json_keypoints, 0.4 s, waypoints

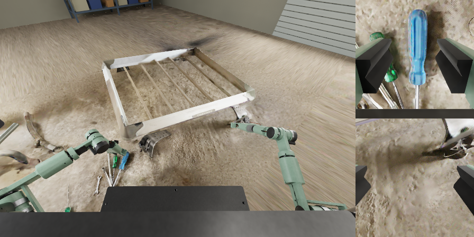R 724 -423 217, 72 2 -69, -2 -100 -5, 75. L 568 363 108, 24 -3 -97, -13 -99 0, 43. Base. Camera 105 -1 961, 67 -1 -74, -1 -100 1
{"right": {"points": [636.8, -425.8, 300.2, 724.6, -375.8, 219.7, 722.7, -471.0, 215.1]}, "left": {"points": [538.5, 367.2, 224.2, 563.7, 332.0, 107.9, 571.9, 394.6, 107.9]}, "base": [0.0, 0.0, 0.000]}

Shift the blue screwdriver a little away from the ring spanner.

{"right": {"points": [636.7, -426.0, 296.2, 724.4, -375.9, 215.7, 722.7, -471.2, 211.1]}, "left": {"points": [538.4, 368.2, 219.7, 563.3, 332.1, 103.3, 571.9, 397.1, 103.4]}}
